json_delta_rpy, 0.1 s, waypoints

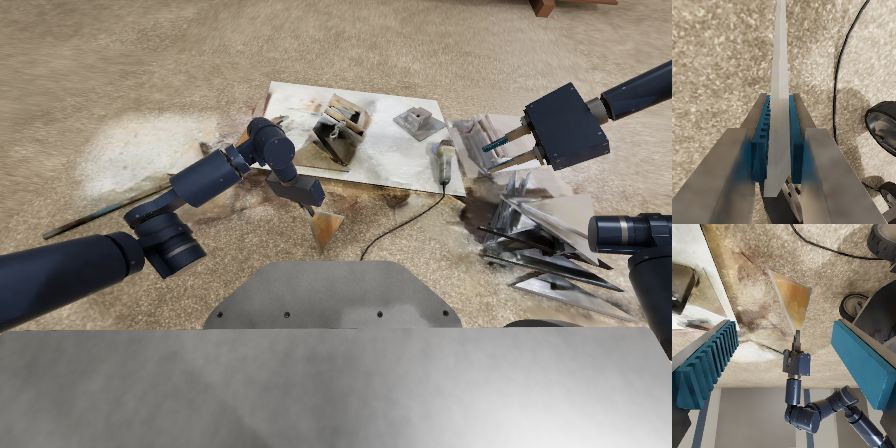R 521 -381 493, 5 64 -77, -100 9 0, 58. L 504 79 256, -11 -25 -96, -42 -87 27, 9. Base. Camera 153 -2 890, 44 -1 -90, -1 -100 1

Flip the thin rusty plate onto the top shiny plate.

{"right": {"position": {"x": 0.0, "y": 0.3, "z": -0.2}, "rotation": {"roll": 0.2, "pitch": 0.2, "yaw": 0.0}, "grip": 0.62}, "left": {"position": {"x": 0.1, "y": 7.2, "z": 7.5}, "rotation": {"roll": 1.0, "pitch": 0.1, "yaw": 0.0}, "grip": 0.00}}
